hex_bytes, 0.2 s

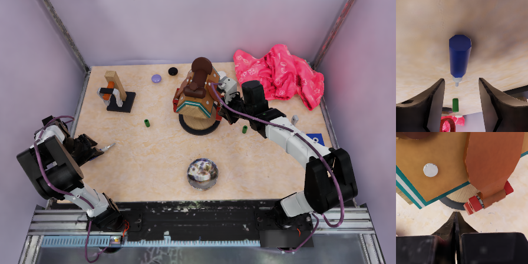R 60 780 520, -67 50 54, 64 2 77, 0. L -442 914 435, 12 98 16, -65 -5 76, 44. Camera 951, -3 87 49, 100 3 0

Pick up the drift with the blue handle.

8027FC7EB8118037F5FFF8157F686A80D7FC802840
